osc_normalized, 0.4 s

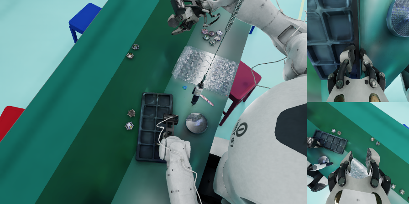R 439 -411 319, 62 45 -65, 62 -78 5, 41. L 277 -45 26, 16 -36 -92, -95 -32 -3, 12. Camera 258 186 962, 16 -37 -92, -91 -41 0

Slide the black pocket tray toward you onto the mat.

[-0.091, 0.121, -0.254, -0.105, 0.072, 0.267, 0.33, 0.001, 0.003, -0.050, 0.000, 0.003, 0.003, 0.42]
